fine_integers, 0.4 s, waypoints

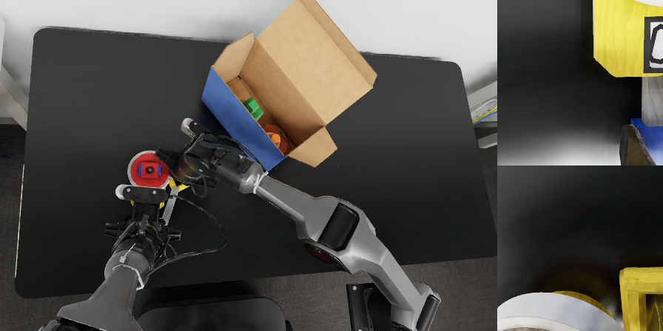R 347 124 13, 8 17 -98, -53 -83 -19, 0. L 234 204 20, 22 -4 -97, -18 -98 0, 27. Camera 163 197 850, 22 -27 -94, -12 -96 25
34654,12439,1318,-28310,8286,-479,0,23435,20367,1991,30865,-2836,3576,2699

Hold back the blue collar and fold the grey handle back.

34913,11974,2299,-27210,8226,-1057,0,24139,19925,2281,30700,-3530,4029,0
